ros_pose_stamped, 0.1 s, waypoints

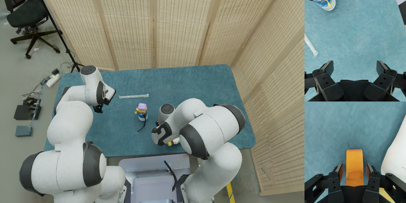R 334 -82 29, 0 -1 -100, -65 -76 1, 46. L 429 276 234, 0 0 -100, -91 42 0, 82. Camera -110 2 1204, 50 -1 -87, -2 -100 -1
right_pose: {position: {x: 0.3340, y: -0.0816, z: 0.0293}, orientation: {x: 0.939, y: -0.343, z: 0.001, w: 0.003}}
right_gripper: {position: 0.0456}
left_pose: {position: {x: 0.4295, y: 0.2761, z: 0.2339}, orientation: {x: 0.541, y: -0.841, z: 0.000, w: 0.002}}
left_gripper: {position: 0.0821}

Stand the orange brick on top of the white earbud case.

right_pose: {position: {x: 0.3343, y: -0.0810, z: 0.0302}, orientation: {x: 0.938, y: -0.347, z: 0.001, w: 0.004}}
right_gripper: {position: 0.0458}
left_pose: {position: {x: 0.4291, y: 0.2770, z: 0.2343}, orientation: {x: 0.544, y: -0.839, z: -0.001, w: 0.000}}
left_gripper: {position: 0.0819}
